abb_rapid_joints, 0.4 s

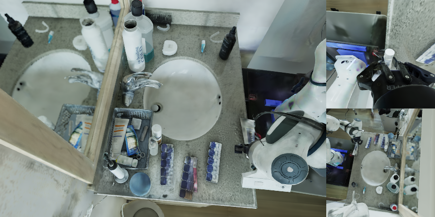R joints 19 -4 30 -155 -12 126 144, 224 190 31, -12 -43 -90, 99 1 -14, 35. Camera 518 457 788, 5 -46 -89, -99 -12 0
MoveAbsJ [18.9,-3.6,29.7,-154.8,-12.2,125.6,144.3], vmax, fine, tool0;
g_MoveTo 34.6;

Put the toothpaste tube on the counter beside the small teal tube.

MoveAbsJ [15.0,-17.4,22.9,-154.6,-10.9,115.8,128.7], vmax, fine, tool0;
g_MoveTo 0.3;
